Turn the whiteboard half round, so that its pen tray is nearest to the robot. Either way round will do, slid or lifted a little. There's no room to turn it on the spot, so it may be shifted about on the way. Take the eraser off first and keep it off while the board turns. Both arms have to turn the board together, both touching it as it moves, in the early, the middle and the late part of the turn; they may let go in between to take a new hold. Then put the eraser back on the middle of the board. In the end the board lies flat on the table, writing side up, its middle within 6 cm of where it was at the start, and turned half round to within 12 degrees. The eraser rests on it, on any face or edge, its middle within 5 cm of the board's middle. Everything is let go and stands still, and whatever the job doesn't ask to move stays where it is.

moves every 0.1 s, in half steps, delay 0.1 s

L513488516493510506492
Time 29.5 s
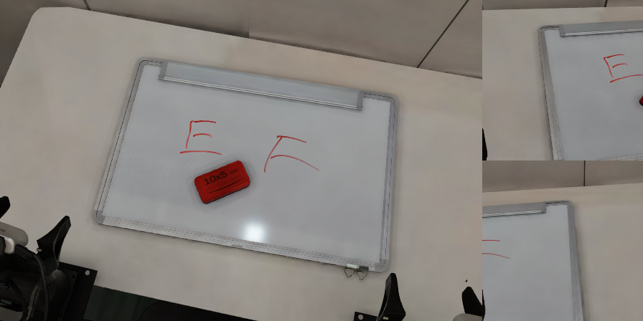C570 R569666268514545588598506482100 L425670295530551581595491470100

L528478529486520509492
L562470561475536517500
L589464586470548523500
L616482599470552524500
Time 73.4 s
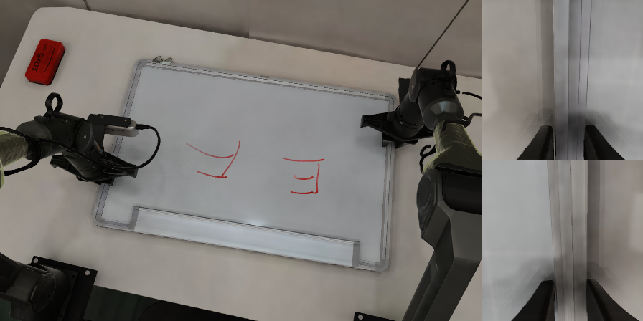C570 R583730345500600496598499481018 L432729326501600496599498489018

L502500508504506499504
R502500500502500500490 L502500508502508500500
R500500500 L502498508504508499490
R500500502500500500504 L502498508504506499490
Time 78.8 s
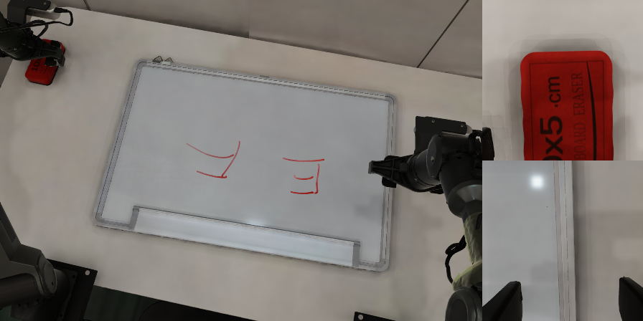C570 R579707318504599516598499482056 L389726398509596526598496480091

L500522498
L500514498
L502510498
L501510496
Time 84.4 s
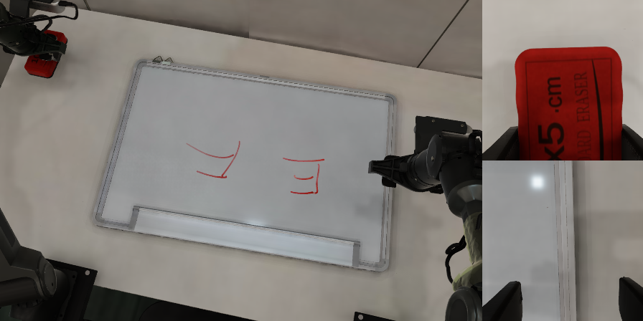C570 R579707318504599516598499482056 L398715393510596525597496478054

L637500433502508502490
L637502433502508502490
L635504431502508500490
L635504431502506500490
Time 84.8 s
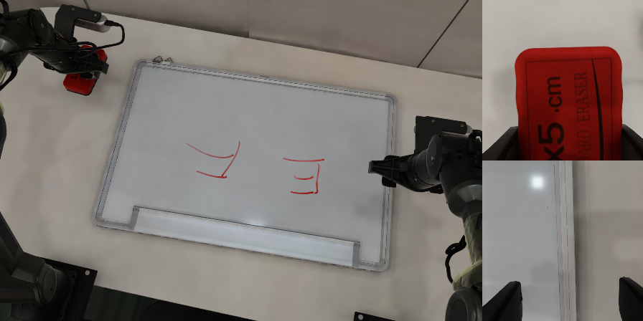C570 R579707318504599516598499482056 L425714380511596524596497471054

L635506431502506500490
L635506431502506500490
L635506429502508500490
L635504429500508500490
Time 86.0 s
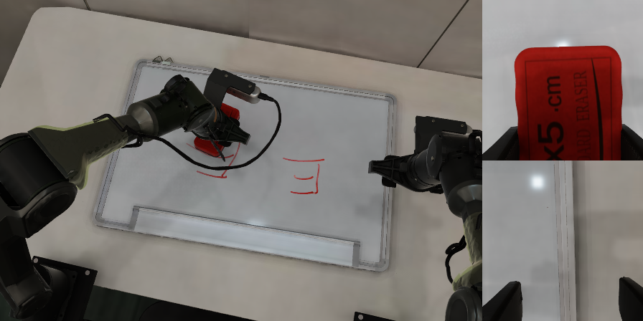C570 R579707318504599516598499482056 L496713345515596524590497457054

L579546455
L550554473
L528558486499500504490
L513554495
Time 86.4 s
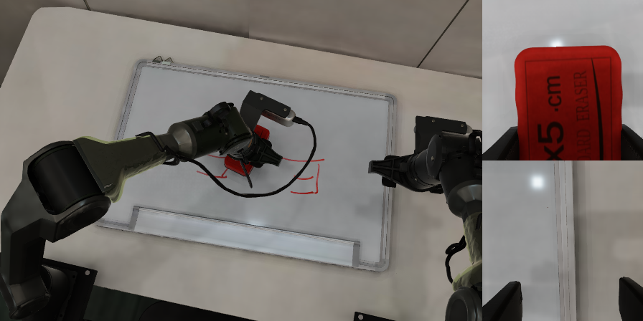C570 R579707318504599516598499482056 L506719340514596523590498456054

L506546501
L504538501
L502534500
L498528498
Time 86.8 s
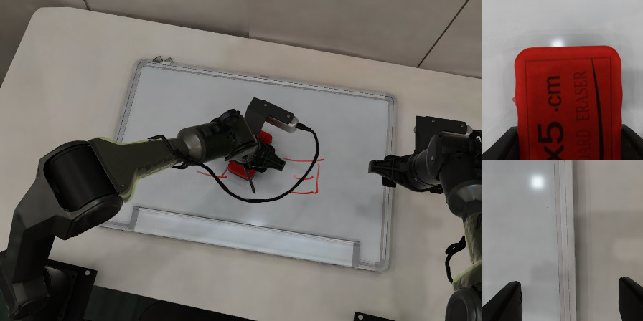C570 R579707318504599516598499482056 L507724340514596524590498456054

L495524497
L495522495
L495520495
L493520495
L493520495
L493520495
L495520497
L495520497
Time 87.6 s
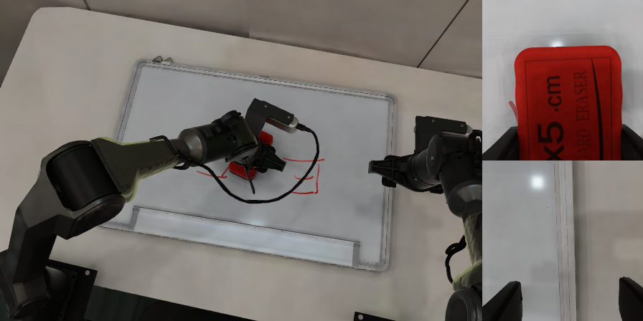C570 R579707318504599516598499482056 L508725340514596524590498456054

L495516497
L495514497
L495512497
L495512497
L495512497
L497512496
L498512498
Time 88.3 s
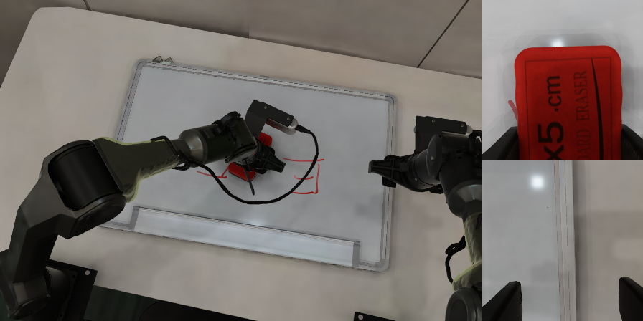C570 R579707318504599516598499482056 L507726339514596524590498456054

L498510498
L498508498
L498508498
L498508498
L498508498
L498508498
L498508498
L498506498
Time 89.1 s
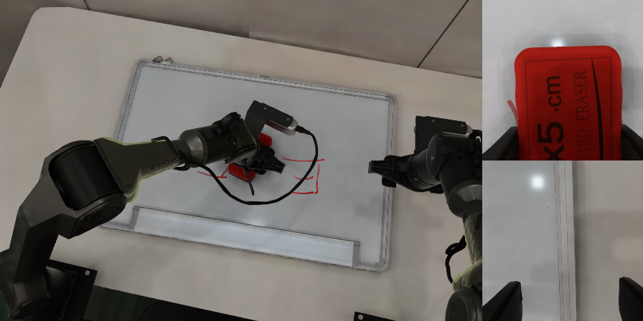C570 R579707318504599516598499482056 L507727339514596524590498455054

hold
hold
hold
L498478498500502500539
L498452498500502500539
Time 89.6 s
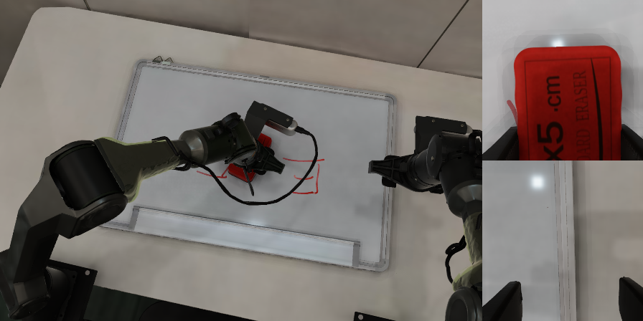C570 R579707318504599516598499482056 L507727339513596524590498455059

L484412493498500500527
L471376490500500498507
L435382473
L401406457
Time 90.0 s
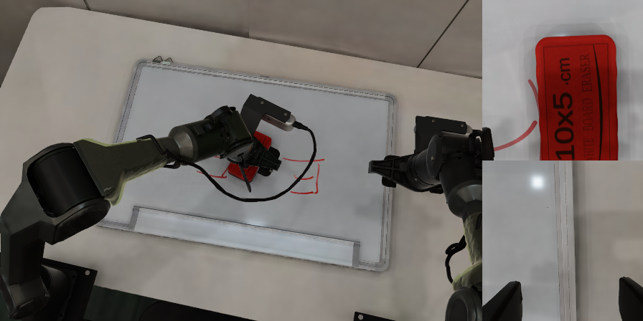C570 R579707318504599516598499482056 L503712337514596524589499454091

L372450445
L364478442
L382490451
L399490457
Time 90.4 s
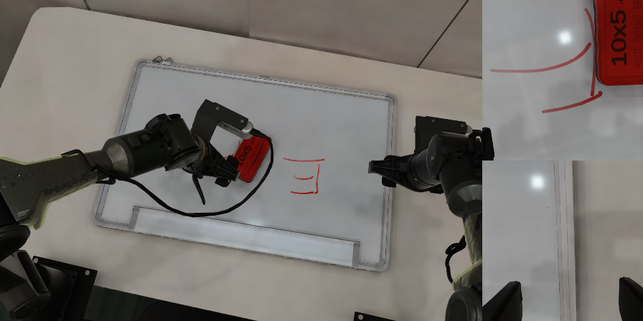C570 R579707318504599516598499482056 L483706328512596523589500454091

L426490470
L447490478
L473490489
L489492496
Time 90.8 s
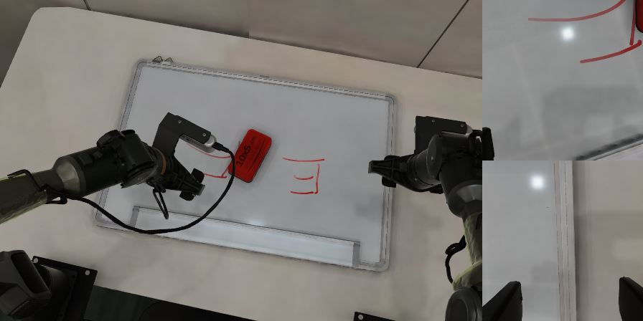C570 R579707318504599516598499482056 L470706323513596523589499454091

L500492500
L500492502
L500492502
L500492502
L502492500
L502492500
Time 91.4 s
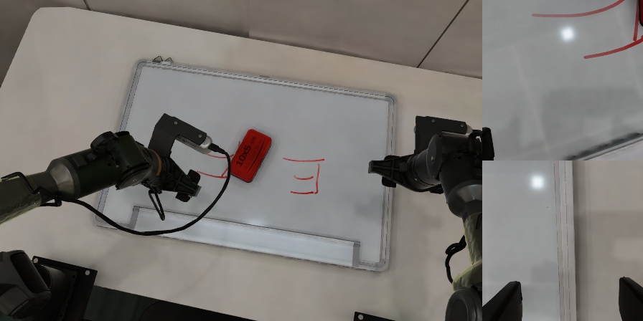C570 R579707318504599516598499482056 L469706322513596524589499454091

L502494500
L500496500
L500496500
hold
hold
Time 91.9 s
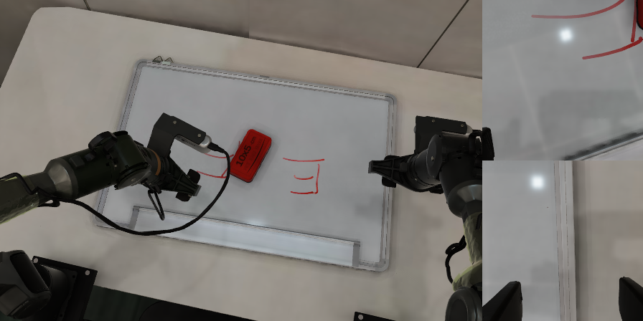C570 R579707318504599516598499482056 L469705322514596524589498455091

hold
hold
hold
hold
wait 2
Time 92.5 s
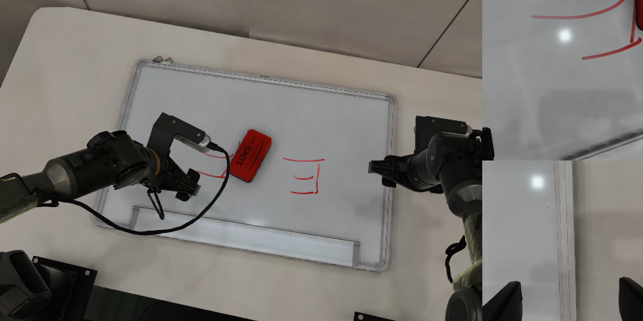C570 R579707318504599516598499482056 L469705322514596524589498455091

hold
hold
hold
hold
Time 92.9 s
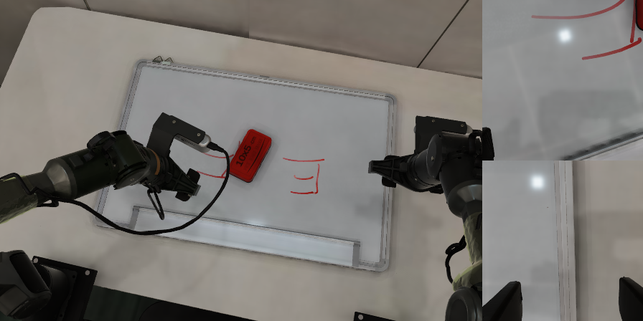C570 R579707318504599516598499482056 L469705322514596524589498455091

hold
hold
hold
hold
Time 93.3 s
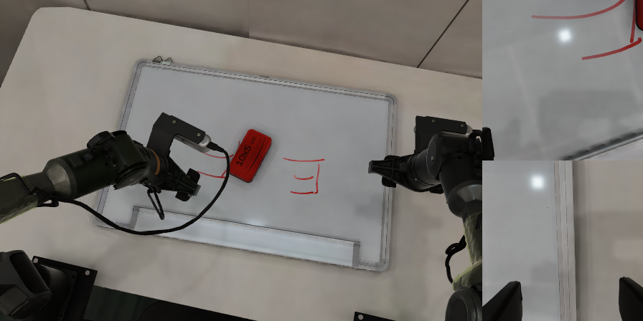C570 R579707318504599516598499482056 L469705322514596524589498455091

done
